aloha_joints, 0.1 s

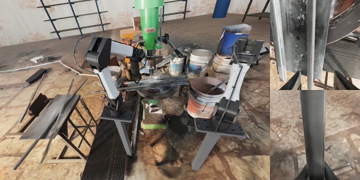R joints -22 146 129 -36 48 56, 509 -627 118, 9 -84 -53, -98 1 -17, 13. L joints -21 84 57 -52 -8 50, 273 203 96, 22 6 -97, -91 -34 -23, 40. Camera -418 -6 569, 75 25 -62, 23 -97 -12
[-0.362, 1.467, 0.997, -0.912, -0.138, 0.868, 0.40, -0.390, 2.539, 2.255, -0.634, 0.842, 0.981, 0.13]

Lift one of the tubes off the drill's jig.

[-0.363, 1.520, 0.985, -0.856, -0.151, 0.914, 0.40, -0.372, 2.611, 2.258, -0.576, 0.946, 1.027, 0.00]
